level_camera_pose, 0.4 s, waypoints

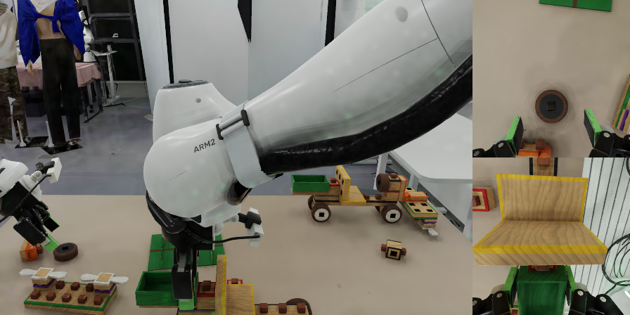R -77 429 487, 0 100 0, 1 0 -100, 53. L -409 474 708, 46 87 20, 40 0 -92, 76. Camera 528, 0 36 93, 100 0 0
R481607372500600500501500400053 L398619427546587520540500408076

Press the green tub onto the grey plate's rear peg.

R480608372500600500501500400013 L398619427546587519540500408076
